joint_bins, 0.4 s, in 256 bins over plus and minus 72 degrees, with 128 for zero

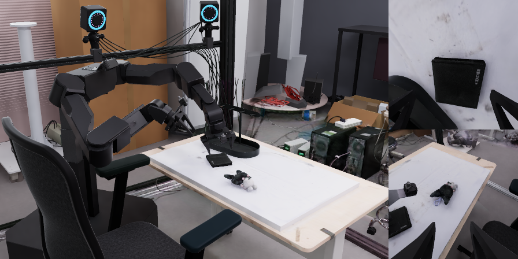R joints -63 34 68 -115 -39 -65 66, 527 -152 217, 86 6 -51, 7 -100 0, 45. L joints 90 -8 -113 54 89 -7 -71, 594 48 71, 15 13 -98, -82 -54 -20, 99. Camera 1049 -1623 797, -31 89 -34, 95 33 0

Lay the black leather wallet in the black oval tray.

128 128 128 128 128 128 128 118 128 128 128 128 128 128 128 253
